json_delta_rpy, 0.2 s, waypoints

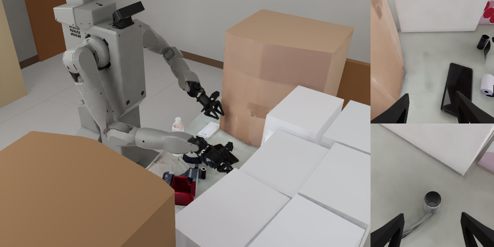R 720 22 91, 67 43 -61, 56 -83 3, 64. L 508 266 183, 88 -9 -46, -10 -99 0, 51. Camera 1328 -1269 1315, -47 68 -56, 82 57 0

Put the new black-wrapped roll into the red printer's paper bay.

{"right": {"position": {"x": 1.7, "y": 5.2, "z": 0.6}, "rotation": {"roll": 1.6, "pitch": 1.6, "yaw": -1.5}}, "left": {"position": {"x": 0.0, "y": 0.0, "z": -0.1}, "rotation": {"roll": 0.0, "pitch": 0.0, "yaw": -0.1}, "grip": 0.58}}
